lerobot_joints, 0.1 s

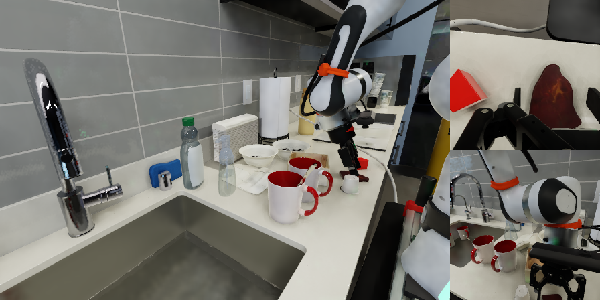R joints -32 14 -12 -144 -25 138 -30, 223 -311 193, -44 -4 -89, -12 99 2, 74. Camera 94 462 519, 64 -69 -33, -74 -67 -4
{"j1.pos": -32.3, "j2.pos": 14.1, "j3.pos": -11.7, "j4.pos": -144.5, "j5.pos": -25.1, "j6.pos": 137.7, "j7.pos": -30.5, "grip.pos": 84}

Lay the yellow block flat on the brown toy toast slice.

{"j1.pos": -32.1, "j2.pos": 7.5, "j3.pos": -10.1, "j4.pos": -142.3, "j5.pos": -15.1, "j6.pos": 129.4, "j7.pos": -29.1, "grip.pos": 84}
